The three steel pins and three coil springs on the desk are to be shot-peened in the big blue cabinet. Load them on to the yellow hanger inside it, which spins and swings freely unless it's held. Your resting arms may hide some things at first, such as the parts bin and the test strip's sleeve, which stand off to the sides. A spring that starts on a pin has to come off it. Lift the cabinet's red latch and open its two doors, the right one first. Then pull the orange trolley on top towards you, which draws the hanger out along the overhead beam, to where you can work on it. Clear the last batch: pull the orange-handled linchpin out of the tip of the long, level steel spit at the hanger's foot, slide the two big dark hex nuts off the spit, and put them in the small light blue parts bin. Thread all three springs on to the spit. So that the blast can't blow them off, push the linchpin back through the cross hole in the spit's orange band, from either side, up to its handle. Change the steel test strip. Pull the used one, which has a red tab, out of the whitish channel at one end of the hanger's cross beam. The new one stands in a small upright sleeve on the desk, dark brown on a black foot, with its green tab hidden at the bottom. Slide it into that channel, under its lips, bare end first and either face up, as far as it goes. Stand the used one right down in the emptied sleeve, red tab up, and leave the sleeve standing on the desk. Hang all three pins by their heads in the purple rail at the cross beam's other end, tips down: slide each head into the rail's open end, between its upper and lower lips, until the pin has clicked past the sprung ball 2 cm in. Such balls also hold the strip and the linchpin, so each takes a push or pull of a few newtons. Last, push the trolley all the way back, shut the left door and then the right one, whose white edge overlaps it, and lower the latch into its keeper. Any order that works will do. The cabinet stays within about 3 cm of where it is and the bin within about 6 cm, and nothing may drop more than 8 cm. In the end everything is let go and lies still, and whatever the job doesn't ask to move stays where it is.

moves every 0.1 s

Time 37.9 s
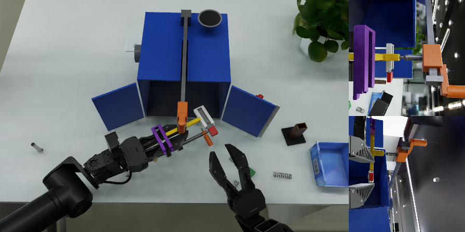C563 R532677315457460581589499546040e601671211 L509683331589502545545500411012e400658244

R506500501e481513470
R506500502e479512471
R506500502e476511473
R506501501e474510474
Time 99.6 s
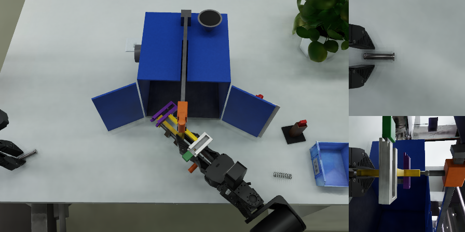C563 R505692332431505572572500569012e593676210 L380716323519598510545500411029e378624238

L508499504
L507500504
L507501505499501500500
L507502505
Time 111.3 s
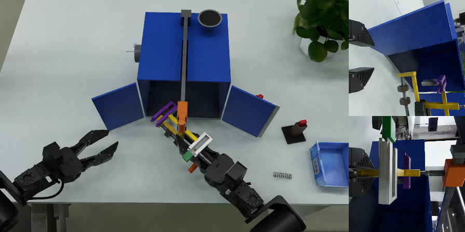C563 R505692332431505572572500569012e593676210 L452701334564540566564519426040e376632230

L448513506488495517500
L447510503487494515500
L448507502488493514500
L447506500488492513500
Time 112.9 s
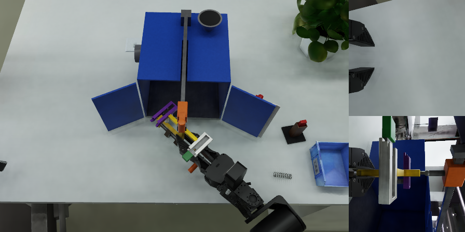C563 R505692332431505572572500569012e593676210 L366706315502598518595504469040e373617229

L454488470486478497500
L473492483492487498500
L492497497498495500500
hold
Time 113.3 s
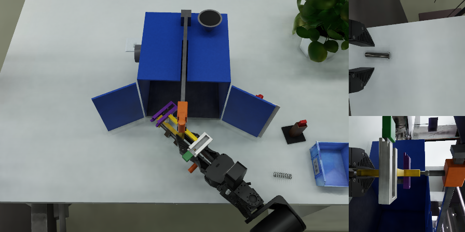C563 R505692332431505572572500569012e593676210 L357704310502600509599500484040e374618232

hold
hold
hold
L499509500500501500500
L498518500500502500500
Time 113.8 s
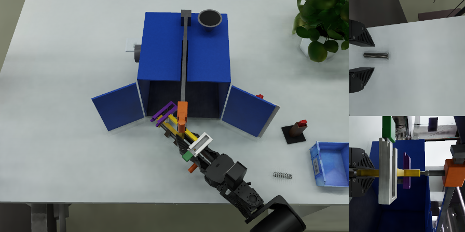C563 R505692332431505572572500569012e593676210 L357706310502600509599500483040e374618233

L498522499499503500500
L498518499
L498514499
L499509499
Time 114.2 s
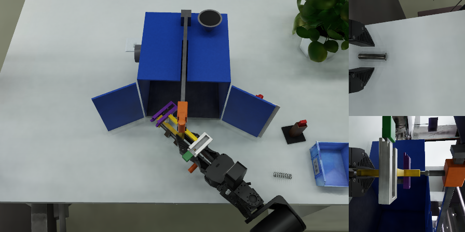C563 R505692332431505572572500569012e593676210 L356711310502600509598500481040e375620234

L499508499500501500500
L499508500
L499509499
L500509500500501500500
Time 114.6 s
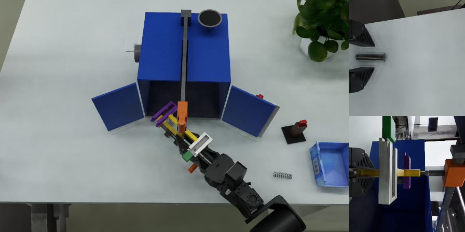C563 R505692332431505572572500569012e593676210 L356714311502600509598500480040e375621234

L500509500
L499508499499501500500
L500504499
L500502499
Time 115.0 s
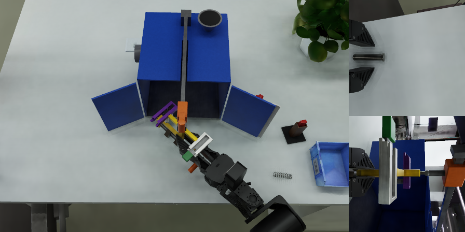C563 R505692332431505572572500569012e593676210 L356717311502600508598500480040e376622235

L500500499500501500460
L500500499500501500460
L499501499500500500469
L501502499500500500489
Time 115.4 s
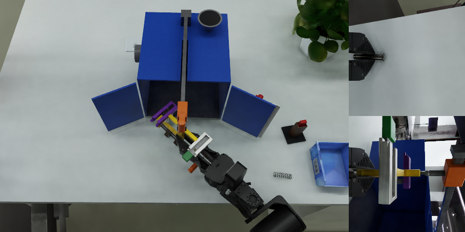C563 R505692332431505572572500569012e593676210 L355716311502600509598500479010e376622235

L501502499500500500490
L501502499500501500490
L501502499499501500490
L501502499
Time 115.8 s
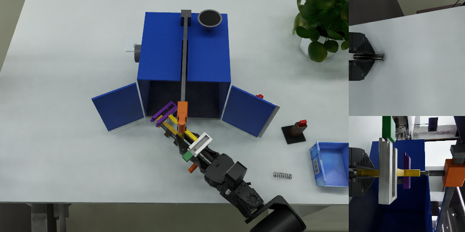C563 R505692332431505572572500569012e593676210 L355716311502600509598500479011e376621235

L501502499
L501502499
L501502499
hold
L501501499
L501501499
L501502499
L501502499
hold
L503482500500501500490
L506462501501502500490
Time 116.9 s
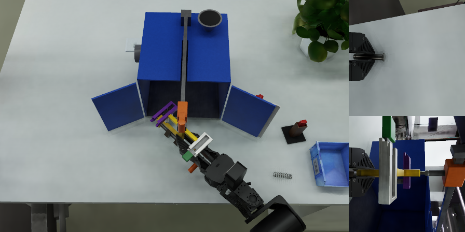C563 R505692332431505572572500569012e593676210 L356712310502600507598499478011e375621234

L521469514505509499490
L538487523508516498490
L551501523508519496490
L550505520508518496490
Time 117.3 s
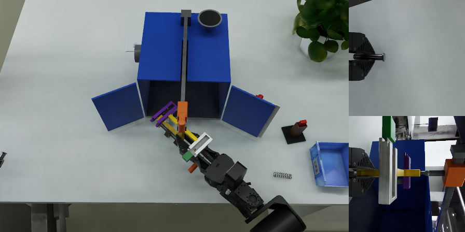C563 R505692332431505572572500569012e593676210 L372707318509598517591499458011e374619232

L552506518508518495490
L554505515508517494490
L555505512508516493490
L555504511509515492490
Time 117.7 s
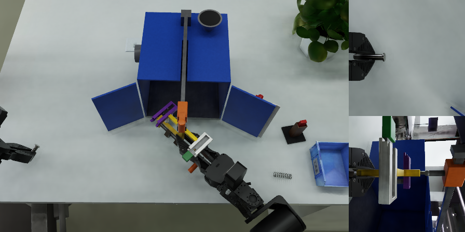C563 R505692332431505572572500569012e593676210 L394709324523594525578497438011e374620231

L555503509509514491490
L555502507509513490490
L556500505509512489490
L557499503509511489490
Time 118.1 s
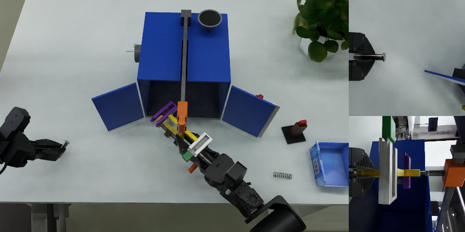C563 R505692332431505572572500569012e593676210 L417709328542585532565496425011e374622231

L556496502510510488490
L557494501510509487490
L555492500510507486490
L556490499511507485490
